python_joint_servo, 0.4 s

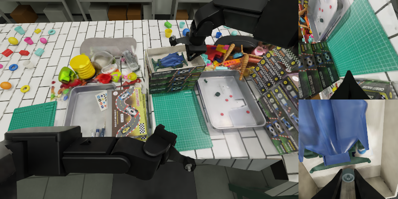R joints -76 21 95 -49 -54 55 54, 674 -156 154, 7 2 -100, 100 1 7, 19. L joints 28 -24 -88 120 -18 -22 -66, 341 -48 112, 55 -47 -69, -63 31 -71, 0. Torso joints 12. Base. Camera 220 23 580, 49 0 -87, 0 -100 -1
right.servo_j([-1.335, 0.364, 1.657, -0.859, -0.950, 0.967, 0.939])
right.gripper.move(0.019)
left.servo_j([0.487, -0.411, -1.533, 2.086, -0.312, -0.382, -1.145])
left.gripper.move(0.000)
torso.move(0.012)
base.move(0.000, 0.000, 0.000)

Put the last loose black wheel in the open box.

right.servo_j([-1.341, 0.370, 1.655, -0.874, -0.984, 0.963, 0.980])
right.gripper.move(0.036)
